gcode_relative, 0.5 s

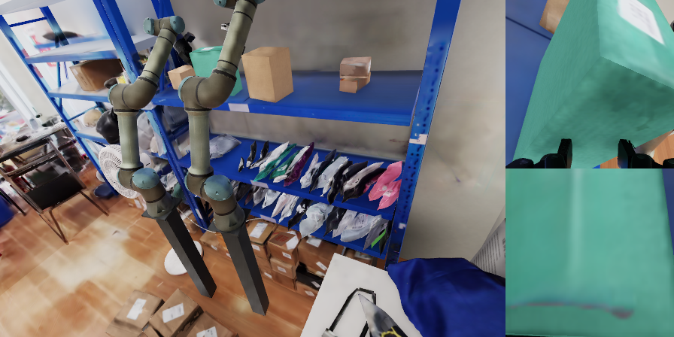R 469 -155 145, -19 39 -90, 96 -10 -24, 44. L 489 60 141, -42 -66 -62, -87 9 48, 44. Camera -687 -790 470, 70 40 -59, 36 -91 -19

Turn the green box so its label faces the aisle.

T1 G91 G1 X0.1 Y-0.7 Z3.6 A-0.2 B-1.6 C0.1 S43.2
T2 G91 G1 X1.7 Y1.1 Z1.3 A-0.2 B-1.7 C-0.3 S43.6
